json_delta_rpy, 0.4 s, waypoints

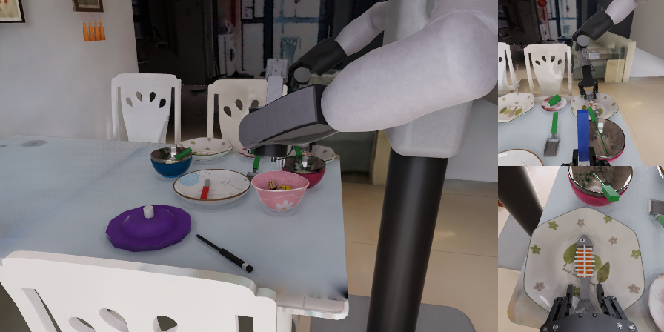R 275 -284 38, -12 63 -76, 98 18 0, 35. L 316 50 161, 2 -94 -35, -100 -2 0, 15. Camera 218 936 431, 18 -92 -36, -98 -19 0

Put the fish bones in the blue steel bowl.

{"right": {"position": {"x": -0.3, "y": 0.3, "z": -2.4}, "grip": 0.00}, "left": {"position": {"x": 0.0, "y": -0.3, "z": 0.1}, "grip": 0.00}}
